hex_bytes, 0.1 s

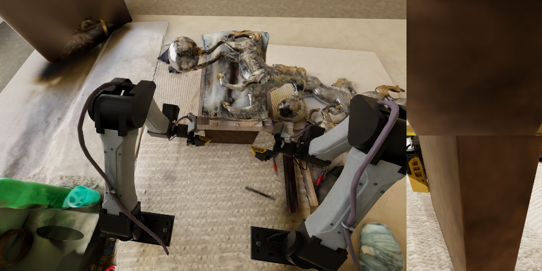R 183 597 267, -88 13 45, 46 2 89, 94. L -7 624 298, 97 23 -4, -4 -1 -100, 41. Camera 696, -4 90 42, 100 5 0

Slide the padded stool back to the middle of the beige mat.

80080080080080080000082A7FF8B479C7CB844B0D
